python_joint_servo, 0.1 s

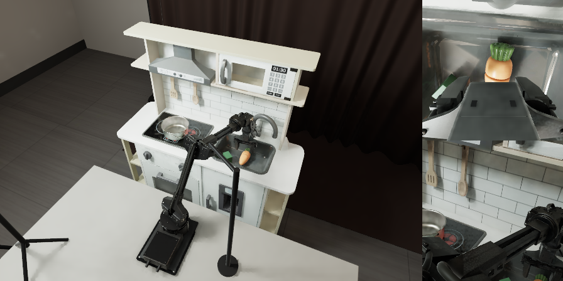R joints -20 27 -19 0 82 -22, 375 -140 8, 0 0 -100, 3 -100 0, 49. Camera -436 -312 818, 68 27 -68, 37 -93 0
arm.servo_j([-0.356, 0.470, -0.339, -0.003, 1.439, -0.390])
arm.gripper.move(0.049)

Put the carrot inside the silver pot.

arm.servo_j([-0.363, 0.487, -0.341, -0.008, 1.423, -0.309])
arm.gripper.move(0.050)
